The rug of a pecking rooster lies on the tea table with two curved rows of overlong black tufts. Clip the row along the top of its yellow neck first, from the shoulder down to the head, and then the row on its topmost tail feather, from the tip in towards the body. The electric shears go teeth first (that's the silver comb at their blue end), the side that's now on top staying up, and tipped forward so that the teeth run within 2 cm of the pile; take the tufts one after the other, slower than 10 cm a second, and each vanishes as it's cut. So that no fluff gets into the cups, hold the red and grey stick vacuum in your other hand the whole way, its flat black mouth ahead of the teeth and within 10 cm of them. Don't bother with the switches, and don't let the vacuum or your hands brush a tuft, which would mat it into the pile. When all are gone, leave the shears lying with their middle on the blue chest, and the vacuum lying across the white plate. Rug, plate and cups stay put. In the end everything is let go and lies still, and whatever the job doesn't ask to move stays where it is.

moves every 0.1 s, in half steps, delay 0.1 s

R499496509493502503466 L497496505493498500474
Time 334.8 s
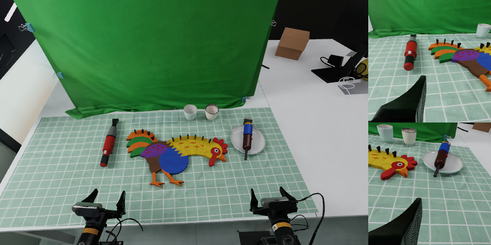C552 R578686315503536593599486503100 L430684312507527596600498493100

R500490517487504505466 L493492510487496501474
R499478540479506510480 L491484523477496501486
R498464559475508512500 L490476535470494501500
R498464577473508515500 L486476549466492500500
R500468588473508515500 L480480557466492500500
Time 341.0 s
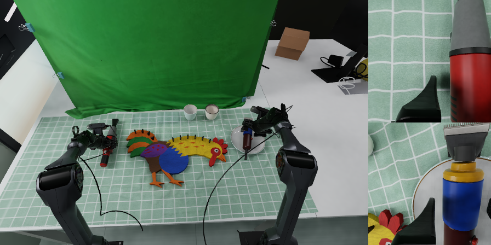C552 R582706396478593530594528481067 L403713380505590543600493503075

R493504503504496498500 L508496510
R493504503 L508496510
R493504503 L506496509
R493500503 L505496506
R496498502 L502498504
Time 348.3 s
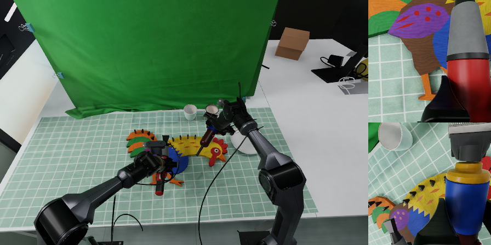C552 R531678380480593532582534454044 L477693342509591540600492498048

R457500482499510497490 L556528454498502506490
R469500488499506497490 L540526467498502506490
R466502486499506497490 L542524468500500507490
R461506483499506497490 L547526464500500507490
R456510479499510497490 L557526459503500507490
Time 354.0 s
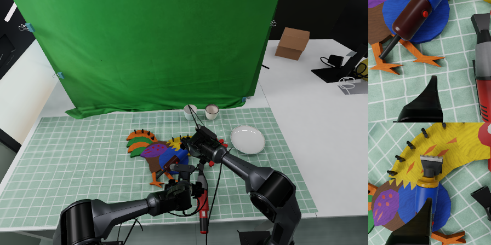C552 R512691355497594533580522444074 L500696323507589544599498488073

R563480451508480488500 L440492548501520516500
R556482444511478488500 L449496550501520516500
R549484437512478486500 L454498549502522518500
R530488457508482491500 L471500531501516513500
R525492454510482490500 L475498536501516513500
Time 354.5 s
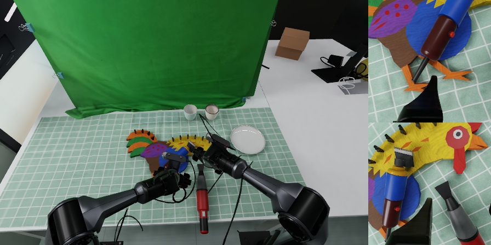C552 R524688343500593536587517455074 L488695333502590544597509476073

R524498444509480487500 L476494544501516516500
R527500429511478484500 L476492556501520520500
R516506424513476482500 L487488561501522523500
R509512421511476481500 L494488561501522527500
R504516425511478481500 L501486559501520527500
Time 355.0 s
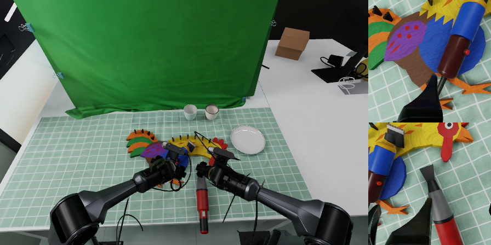C552 R528687329502591542595512471074 L484693343498589546591520464073

R492520427512478479500 L517486553501520527500
R483522430512480479500 L530486548502520528500
R478520436512480479500 L534486543502518528500
R490514462507488486500 L522490528502512521500
R491514472506492485500 L524494519504512519500
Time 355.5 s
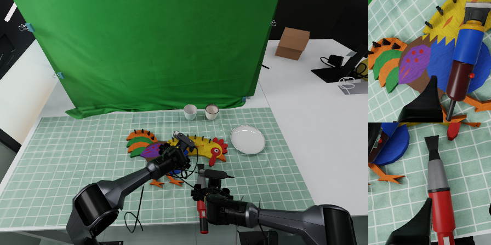C552 R524691314503587550599503488074 L488690353490588547581535452073

R488514475506492485500 L525496517504510519500
R485514473507492483500 L527496517504510519500
R484510477507492486500 L524498514503508517500
R487506484505494489500 L519498511503508514500
R491502492506496492500 L513498509502506511500
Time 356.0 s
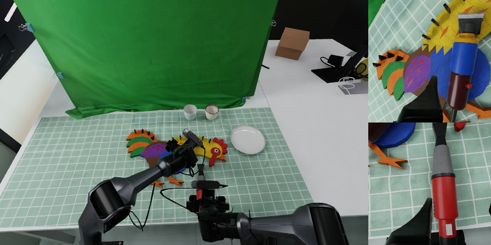C552 R521693308506585552600495496074 L493690356485586549573543448073

R493502493506498492500 L512498508503504509500
R492502494506498492500 L512498508503504509500
R490502493504498491500 L514498507503504509500
R490500493504496491500 L515498506503504509500
R492500494505498493500 L514500505503504509500
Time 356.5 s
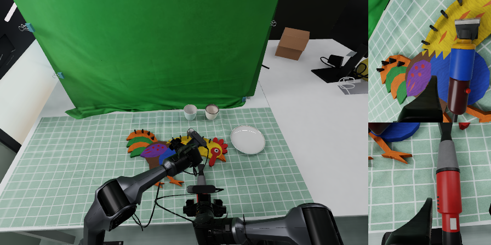C552 R518694305507584554600492499074 L496690357483584551570547446073

R497500498505498493500 L508500503503502507500
R501500503503500495500 L503500502501502506500
R502500504
R502500504
R502500504
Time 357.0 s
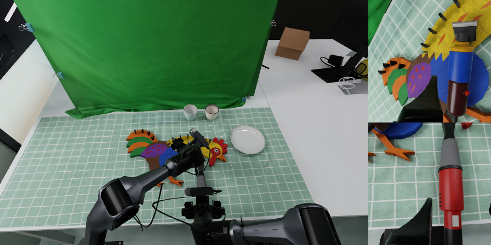C552 R517694304507583555600491500074 L497690358482584552568549445073

R502498504
hold
hold
hold
hold
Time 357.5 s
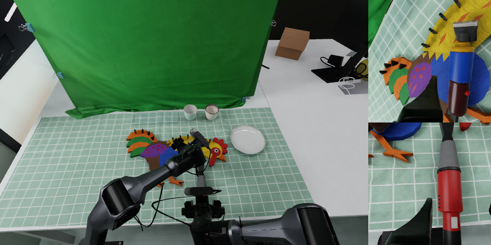C552 R518694305509582556599489500074 L497690358480583552567550445073

R506514509 L497514505
R511528515 L493526510
R507552517 L493550514
R503564517 L493564517
R498560513 L495560518
R498550513 L495550521
R500542514 L495538521
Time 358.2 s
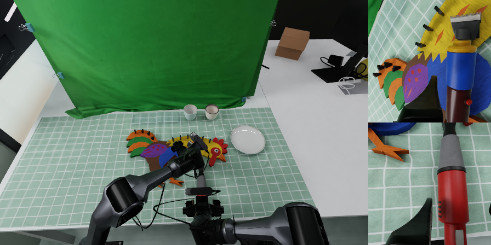C552 R519703308510582557599488500074 L496699359479583552565551444073

R501536516 L494532520
R503530514 L493528517
R502526511 L493526514
R503520507 L495520511
R504518505 L495518511
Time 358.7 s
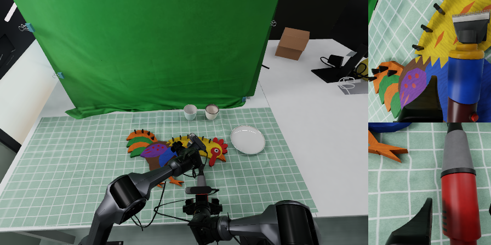C552 R518708311509582557599489500074 L495704362479583552566551444073

R505520506 L495518511
R505522506 L494520513
R505520506 L495520511
R505514503 L494516508
R504510501 L497512505
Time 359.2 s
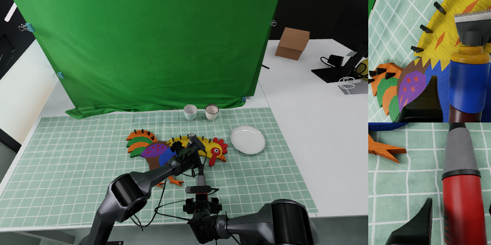C552 R519711312509582557599489500074 L495706364479583552566551444073

R504508501 L498508503
R506508499 L498506503
R504508498 L498506503
R504508498 L496506502
R503506499 L496506502
R503504499 L499504502
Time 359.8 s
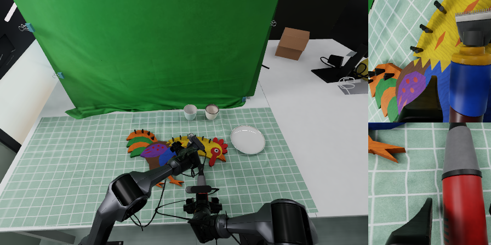C552 R519711313509582556599489500074 L494707364480583552566551445073

hold
hold
hold
hold
R500500500501502498460 L500498500500500500460
R500500500500502500460 L500500500500500500460
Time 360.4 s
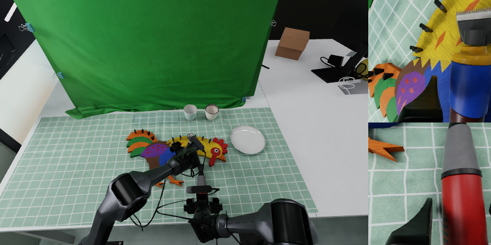C552 R519712313509582556599489500067 L494707364480583552567550445066

R500500500500500500460 L500500500500500500460
R500498500500500500460 L500498500502500501460
R500498500500500500460 L500498500502500501460
R500498500500500500460 L500500500500500500460
R494480505 L503480507
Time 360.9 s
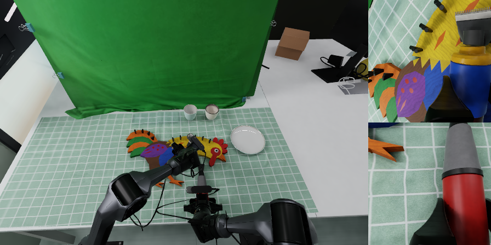C552 R519712312509582556599489500048 L494708364480583552567550445044

R488462511 L507462515
R491440516498500499490 L499428509499504504490
R495418521496498499490 L489394502499510504490
R508426523493494500490 L469380488498514506490
R520444521490492500490 L455376481499516504490
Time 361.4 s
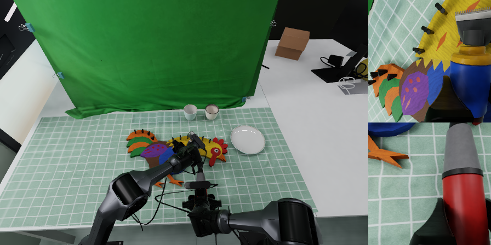C552 R518706314509584553599488501048 L494703365479584549564550441044

R525460517490492500490 L448384474499516504490
R524466519491490503490 L438404467500520507490
R521470519491486503490 L433418463498522510490
R520472521489484505490 L431426462498524510490
R512464532491476506490 L427432476497530515490
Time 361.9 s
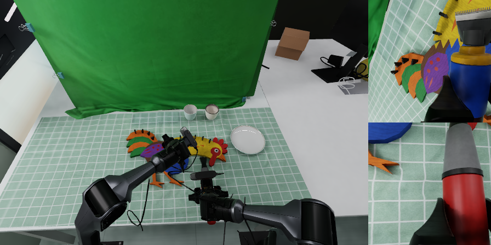C552 R524700318508589546599487507048 L483688359480585548553551432044

R504452544493472507490 L420440486496534519490
R491440559495466507490 L428454513495536525490
R477430569498462506490 L438468537493536527490
R472442554503470507490 L464472534497528518490
R471446560504470508490 L470478543497528518490
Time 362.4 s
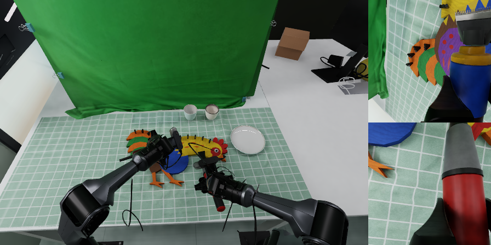C552 R527694327503592538596487525048 L468683359476585546530552420044

R474452569503470507490 L469482552498528520490
R475460561504474505490 L482480543499526516490
R470462567504472505490 L481484548500526517490
R469464576504472508490 L480486557501528520490
R470466567504474508490 L487482550501524516490
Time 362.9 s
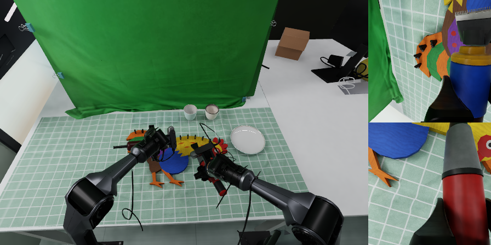C552 R525690337497594535591487540048 L461686366472585544511548413044

R467462572506472509490 L491488562504528519490
R464460577506470509490 L494492571504528522490
R465460571507474507490 L498488567505526521490
R469468559507478507490 L499492560505524518490
R472476547507482507490 L501492552507520515490
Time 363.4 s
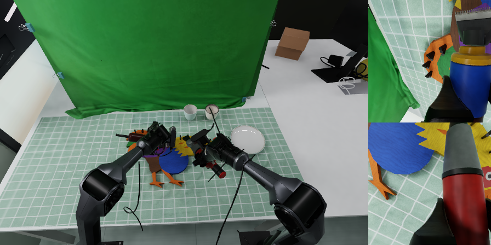C552 R521688350491594532582490556048 L459693376467584543491543410044

R474478541506484509490 L501490547509516511490
R477476537509486508490 L501486544509514508490
R479472534509488508490 L501480540509512508490
R481470528509492508490 L503470531508510506490
R482474522510494510490 L503468524510508502490
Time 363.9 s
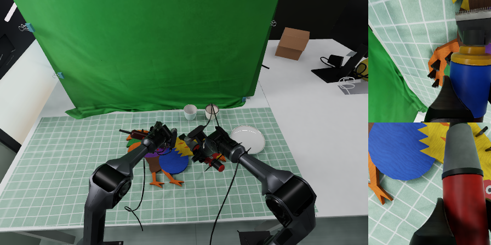C552 R519690356488595529577491563048 L459699381464582544481540410044

R483478517509496508490 L502470521512508501490
R484482516510498510490 L502472521512506501490
R483486517510498510490 L502478518509506501490
R483488517510498510490 L500482514509504501490
R485484519510498510490 L500482514509504501490
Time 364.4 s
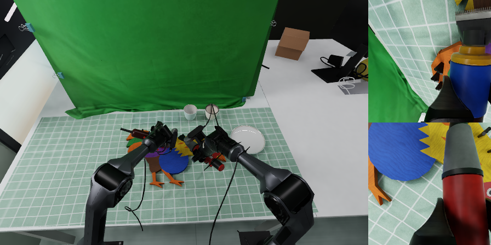C552 R519692356488595528576491564048 L459700383465582546479541411044

R485478519510498510490 L501480513509504501490
R483472517512498511490 L500480510506504502490
R483470517512498511490 L500480510504504501490
R483472517512498511490 L502480508504504501490
R484470516510498510490 L502480508504504501490
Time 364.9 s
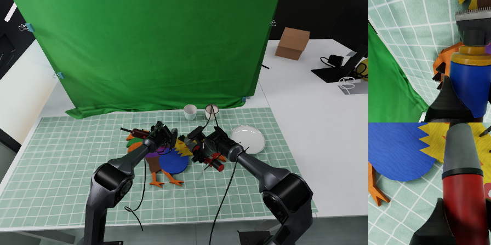C552 R519693357488595528576491565048 L459700384465581547479542412044

R485472514509500508490 L502480508
R490476510507500507490 L500482507
R494480508507500505490 L500482507
R497486505 L501484506
R498492503 L501486506
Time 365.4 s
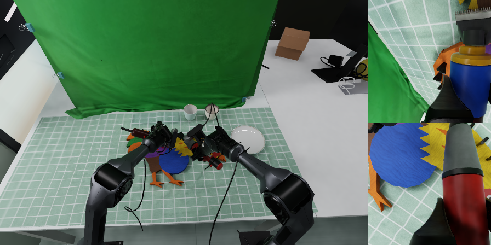C552 R517691358484594531576491565048 L459700384465581547477542412044

L502486504
L502490501
L500492500
L500496500
hold
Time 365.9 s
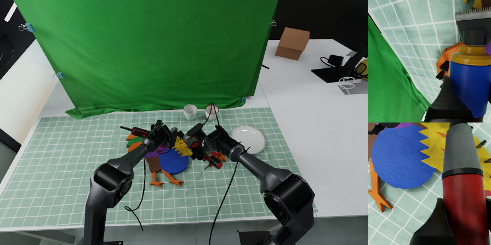C552 R517690359483593532576491564048 L459699384465580549477543413044

hold
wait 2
R509514501500502500490 L515504503
R517526504 L528506505
R524526507500506500490 L536506508
R530522509500508500490 L538512505
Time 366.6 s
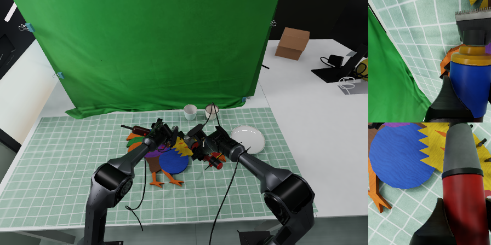C552 R518691359484593532576491564048 L461697386466579551477545414044

R532514510500508500490 L538514502494496501490
R534508511503506499490 L536514501494496501490
R535504510503506499490 L538512502494498501490
R536502508 L538514502
R537502506501504498490 L539514503494504501490
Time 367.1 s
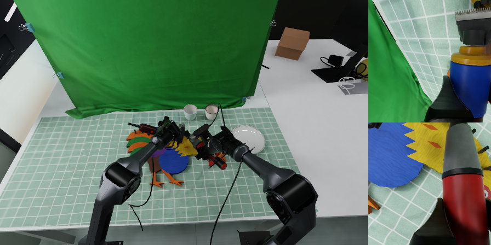C552 R524693360485593533580491560048 L469697390466579551478546414044

R537502503 L541514504494508501490
R534504500500504500490 L540512506494512501490
R534504497 L541512507496516502490
R535504495500506500490 L541512507496516502490
R533504494 L541512507496518502490
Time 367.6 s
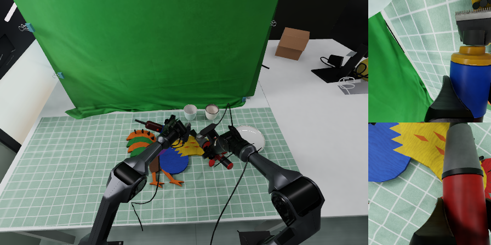C552 R531693361487593534581490558048 L476697393469578554471546416044

R535504492500506500490 L546510508497518501490
R535504492 L549510507497518501490
R536504491500504500490 L550510508498518499490
R534504490500504500490 L551508507498518499490
R532506488500506500490 L551508504498518499490
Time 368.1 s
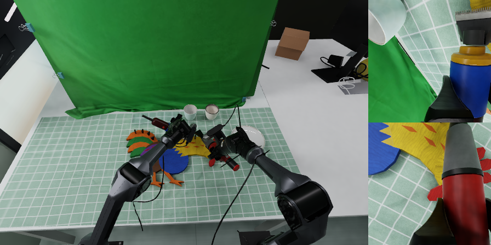C552 R538692359489593534583490555048 L483698396474578557462546420044

R532506488 L554508503499518497490
R534506487499506502490 L553508500499518497490
R536506486 L555506502499518497490
R535506485500504500490 L555506502502518497490
R533506484500504500490 L556504500502518497490
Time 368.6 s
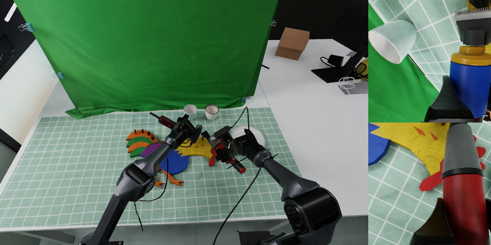C552 R544692357490593535585490552048 L491698397480578560453546425044

R531506483 L556504500502518497490
R531506483500504500490 L558504501502520497490
R530506482500506500490 L559502499503524495490
R528506478 L560502501503526495490
R526506477499506502490 L560502501503528495490
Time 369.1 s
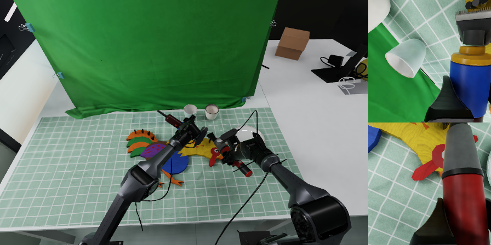C552 R550692354491593535586489549048 L499698398487577563445547431044

R527506475 L560502501502528494490
R525508474499504502490 L560502498502528494490
R525508474500504500490 L560500498505528493490
R525508474 L561498496505526493490
R525508474500504500490 L563498493505524493490
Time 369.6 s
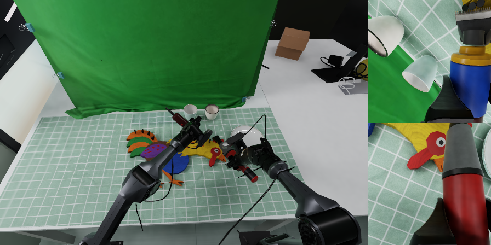C552 R555692348492593536588490547048 L506699398498576565435548441044

R527508475500504500490 L561498486503520492490
R529508476497506501490 L562498485504516491490
R529508479 L561494482505512489490
R529508479497506501490 L560496481505510489490
R529510476 L557496481507510490490
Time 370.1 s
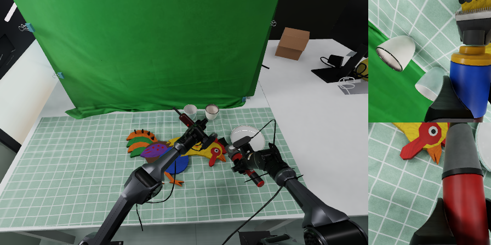C552 R561691345493593537589489544048 L514699396505575566430550449044

R527512475 L553496483506508492490
R523510477497502501490 L546496486506508492490
R518508478 L540492489506508492490
R511502484 L532484493506506492490
R509498487 L525478495505504493490
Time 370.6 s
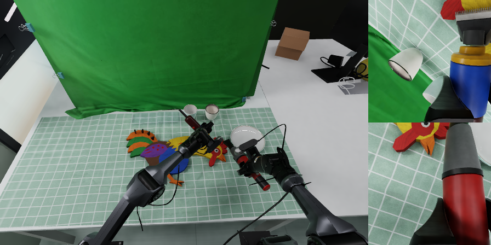C552 R566691342494592538590488542048 L521700393509574567429552452044

R489496495496498502490 L495468507502500494490
R469496503499494504490 L470460516501496496490
R449496513503492507490 L444460517498492496490
R437502520504490508490 L424460518497488498490
R436506526504492508490 L417464518495486497490
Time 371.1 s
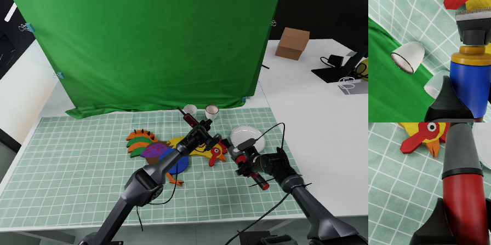C552 R562689342492592539588489546048 L517695394507573567430552451044

R435510528506492509490 L418470513495488497490
R433510529506492509490 L422474507495488497490
R432510528506490509490 L424478504495490497490
R451508522504494508490 L454482502496494495490
R446508521504494508490 L453480504497494493490
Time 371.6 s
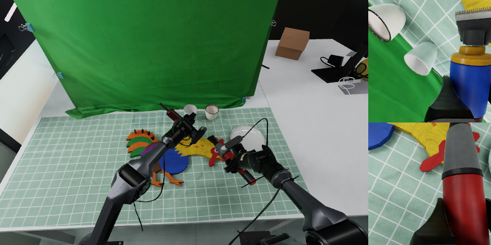C552 R549689346485590542585490552048 L497690397498576565435548442044

R440506524505494506490 L444480503497492493490
R429508529505492506490 L432480499496490495490
R447506524504494505490 L456482501499494494490
R447506524507492505490 L449482503499494494490
R440508527507492505490 L442484503499492494490
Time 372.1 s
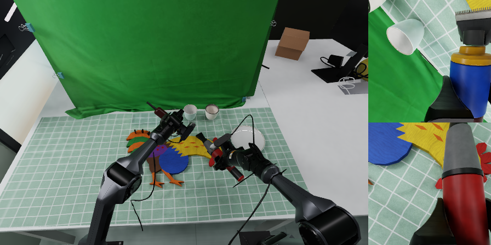C552 R538690350479588543582492556048 L484687398493578563439546436044

R427508532508490506490 L431484501498492496490
R446506526507492505490 L454486502499494494490
R446506526507492505490 L451484505499494494490
R437508527508492503490 L443484504499492494490
R427508532509492504490 L431484501499490494490
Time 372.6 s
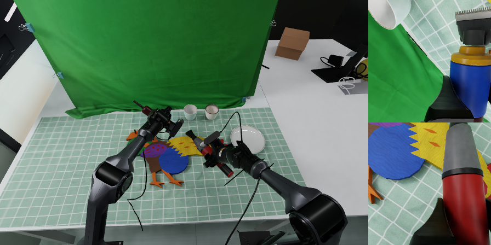C552 R527690354474585545579492561048 L470684398488579560443545431044

R444506524508494503490 L451488500499494494490
R447508524507492505490 L446490501499492494490
R441510525508492506490 L440490502499492494490
R430512527511490505490 L431488501499490494490
R445510520508492506490 L454490502499494494490
